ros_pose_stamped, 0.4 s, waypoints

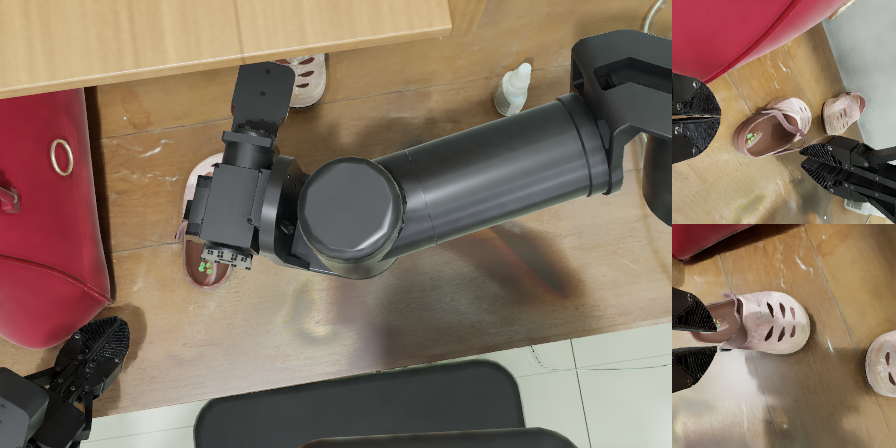R 322 114 102, 5 13 -99, -33 -93 -14, 13. L 241 246 88, 62 -48 -62, -62 -79 0, 0. Camera 160 30 1069, 16 -2 -99, -15 -99 0
right_pose: {position: {x: 0.3219, y: 0.1138, z: 0.1019}, orientation: {x: -0.983, y: 0.169, z: -0.011, w: 0.068}}
right_gripper: {position: 0.0127}
left_pose: {position: {x: 0.2412, y: 0.2458, z: 0.0877}, orientation: {x: 0.850, y: -0.294, z: 0.415, w: 0.142}}
left_gripper: {position: 0.0000}

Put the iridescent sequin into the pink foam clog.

right_pose: {position: {x: 0.3362, y: -0.0432, z: 0.0686}, orientation: {x: -0.985, y: 0.171, z: -0.020, w: 0.027}}
right_gripper: {position: 0.0138}
left_pose: {position: {x: 0.2411, y: 0.2457, z: 0.0877}, orientation: {x: 0.849, y: -0.294, z: 0.415, w: 0.143}}
